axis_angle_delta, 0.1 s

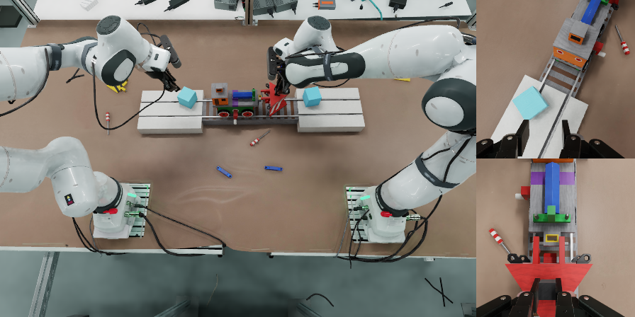R 421 -121 188, 0 23 -97, 100 2 0, 21. L 397 280 264, 14 -28 -95, -90 -44 -1, 41. Camera -248 14 1157, 36 2 -93, 1 -100 -2

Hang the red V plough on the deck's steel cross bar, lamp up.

right position: 0.3 0.8 0.0; rotation: 0.94 0.27 -0.21 2.1; gripper: 0.0
left position: 0.0 0.0 0.0; rotation: 0.93 -0.10 -0.36 0.1; gripper: 4.1
